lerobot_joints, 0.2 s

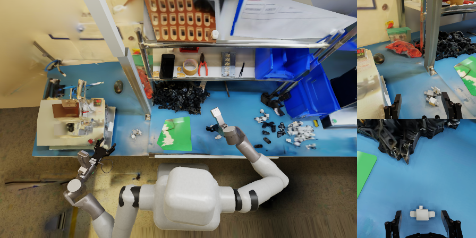R joints 25 55 -37 -121 96 63 -47, 416 -179 52, 46 22 -86, 43 -90 0, 70. L joints 51 16 -70 -123 -39 21 -67, 258 432 199, 88 -38 -27, -39 -92 2, 70. Camera 72 30 1203, 32 1 -95, 3 -100 -1
{"right_j1.pos": 25.4, "right_j2.pos": 54.5, "right_j3.pos": -37.4, "right_j4.pos": -121.1, "right_j5.pos": 96.1, "right_j6.pos": 63.0, "right_j7.pos": -46.6, "right_grip.pos": 100, "left_j1.pos": 50.5, "left_j2.pos": 15.6, "left_j3.pos": -69.6, "left_j4.pos": -122.9, "left_j5.pos": -38.7, "left_j6.pos": 21.0, "left_j7.pos": -66.8, "left_grip.pos": 100}

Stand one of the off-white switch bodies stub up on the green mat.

{"right_j1.pos": 29.7, "right_j2.pos": 56.0, "right_j3.pos": -44.5, "right_j4.pos": -119.1, "right_j5.pos": 96.1, "right_j6.pos": 59.6, "right_j7.pos": -45.0, "right_grip.pos": 100, "left_j1.pos": 50.5, "left_j2.pos": 15.6, "left_j3.pos": -69.6, "left_j4.pos": -122.9, "left_j5.pos": -38.7, "left_j6.pos": 21.0, "left_j7.pos": -66.8, "left_grip.pos": 100}
